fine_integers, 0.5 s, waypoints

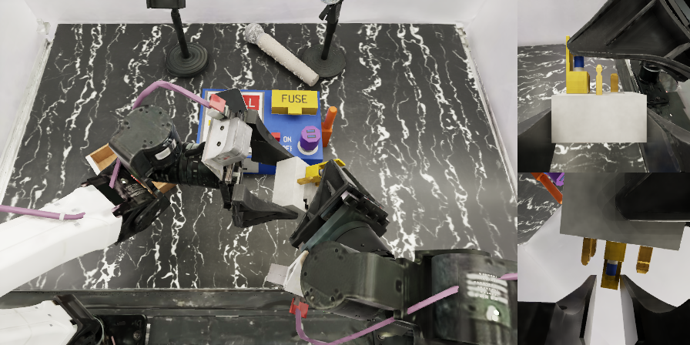R 191 -102 287, 81 27 -51, 17 73 66, 24. L 189 -46 260, -14 -99 2, -99 14 2, 72. Camera -2 1 717, 42 0 -91, 0 -100 0
19132,-10213,28737,6027,21092,6989,2393,18863,-4575,25955,10992,-12413,10995,7215

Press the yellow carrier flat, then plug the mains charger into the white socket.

18349,-5811,32420,6105,24920,11599,2223,19623,5670,24569,12793,-16567,9556,3097
